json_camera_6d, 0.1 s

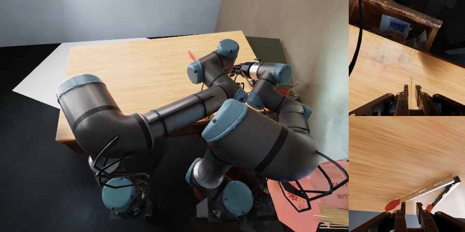R 290 -249 974, -40 -29 87, -87 42 -26, 24. L 184 -82 912, -1 50 87, -87 43 -26, 17. Camera 783, 2 -50 -87
{"right": {"position": [0.290, -0.249, 0.974], "rotation": [0.289, 0.860, 0.420, -0.871, 0.418, -0.257], "gripper": 0.024}, "left": {"position": [0.184, -0.082, 0.912], "rotation": [0.498, 0.756, -0.425, -0.867, 0.427, -0.258], "gripper": 0.017}}

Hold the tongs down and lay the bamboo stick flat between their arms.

{"right": {"position": [0.290, -0.249, 0.974], "rotation": [0.288, 0.861, 0.419, -0.871, 0.417, -0.259], "gripper": 0.024}, "left": {"position": [0.185, -0.073, 0.919], "rotation": [0.499, 0.756, -0.424, -0.867, 0.426, -0.259], "gripper": 0.013}}
